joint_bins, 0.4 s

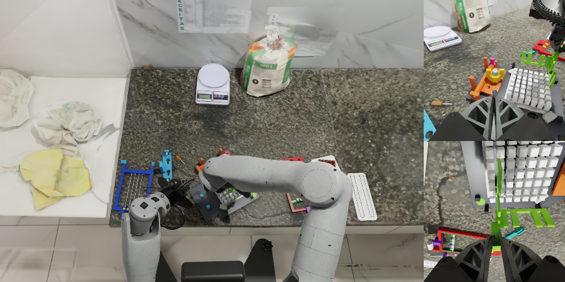R joints 22 -73 -40 -100 12 48 70, 428 -137 129, 22 -42 -88, 89 46 0, 11. L joints 99 -90 -91 -126 29 47 -61, 428 57 151, 65 -57 -51, -66 -75 -1, 0. Camera 8 12 1236, 47 -2 -88, -2 -100 2

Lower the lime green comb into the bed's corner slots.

127 123 121 129 132 131 120 0 128 122 125 128 138 125 120 0
